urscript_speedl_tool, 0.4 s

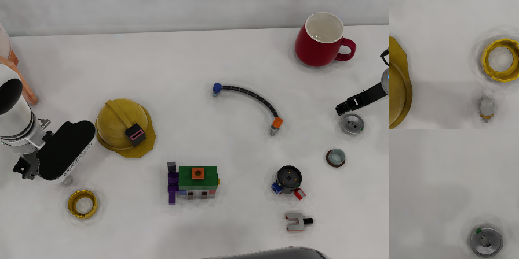R 307 707 389, -8 96 25, -94 1 -35, 60. L -273 727 277, -12 99 8, -57 0 -82, 31. Camera 775, 0 90 43, 100 0 0

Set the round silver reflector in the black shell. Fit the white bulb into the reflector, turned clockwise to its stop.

speedl(in_tool([-0.001, -0.009, 0.009, -0.01, 0.01, -0.04]), a=5) # right
rq_move(2) # right
speedl(in_tool([0.000, 0.000, 0.000, 0.00, 0.00, 0.00]), a=5) # left
rq_move(130) # left
